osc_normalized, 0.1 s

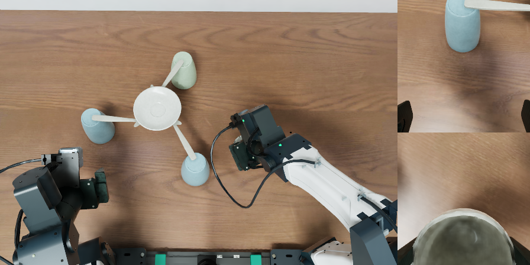R 284 -97 60, 33 18 -93, 47 -88 0, 64. L 189 284 164, 68 3 -74, 7 -100 1, 89. Camera 28 35 899, 34 -1 -94, 0 -100 1

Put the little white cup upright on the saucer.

[-0.002, 0.001, -0.003, 0.000, 0.000, 0.000, -0.24, 0.003, -0.001, 0.000, 0.000, 0.000, 0.000, -0.95]
